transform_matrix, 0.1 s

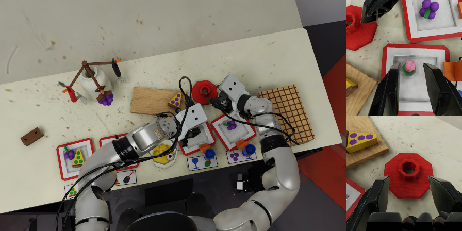R 371 -209 45, 60 55 -58, 68 -73 0, 45. L 282 -135 55, 14 -64 -75, -98 -22 1, 25. Camera 68 -26 935, 28 -6 -96, -20 -98 0
right matrix: 0.424 0.679 0.599 0.371 0.393 -0.734 0.554 -0.209 0.816 0.000 -0.578 0.045; gripper: 0.045
left matrix: 0.169 -0.976 0.136 0.282 -0.735 -0.217 -0.642 -0.135 0.656 0.008 -0.754 0.055; gripper: 0.025

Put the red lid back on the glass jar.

right matrix: 0.423 0.680 0.599 0.371 0.392 -0.734 0.555 -0.209 0.817 -0.001 -0.577 0.045; gripper: 0.046
left matrix: 0.165 -0.976 0.143 0.284 -0.728 -0.219 -0.650 -0.137 0.665 0.003 -0.747 0.060; gripper: 0.028
